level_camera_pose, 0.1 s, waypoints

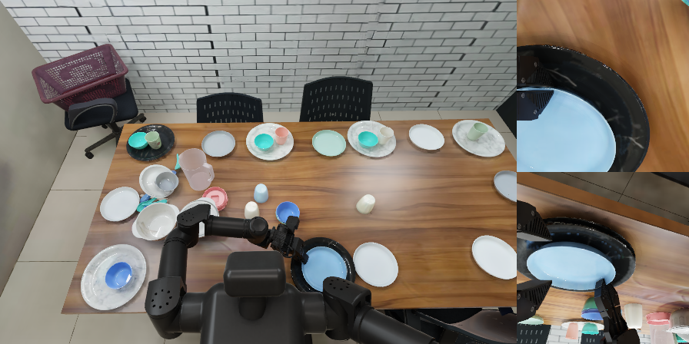R 328 1165 164, -34 55 76, -22 -83 51, 49. L 182 1232 337, 40 90 -16, 84 -43 -32, 4. Camera 1273, -1 84 55, 100 1 0
R582791291466555576478417551049 L545808334540590484584457468004

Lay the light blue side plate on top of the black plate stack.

R582791291467556576478417551050 L546808334540590484584457467017
